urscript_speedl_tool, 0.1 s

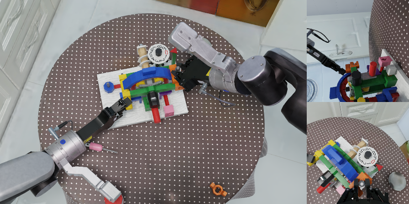R 61 912 386, -55 73 41, 55 -5 83, 14. L -66 953 314, 75 13 65, -15 99 -3, 16. Camera 1075, 0 95 32, 100 0 0

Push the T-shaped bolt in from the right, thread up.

speedl(in_tool([0.000, 0.000, 0.000, 0.00, 0.00, 0.00]), a=5) # right
rq_move(255) # right
speedl(in_tool([0.000, 0.000, 0.000, 0.00, 0.00, 0.00]), a=5) # left
rq_move(255) # left
